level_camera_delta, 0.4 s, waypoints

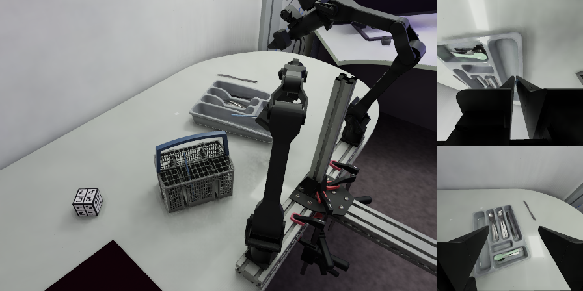R 213 474 1099, -59 65 48, 64 1 77, 86. L 170 667 907, -30 87 39, -53 18 -83, 2. Camera 788, 0 66 75, 100 0 0

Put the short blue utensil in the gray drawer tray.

R500500500 L474542548495484499498
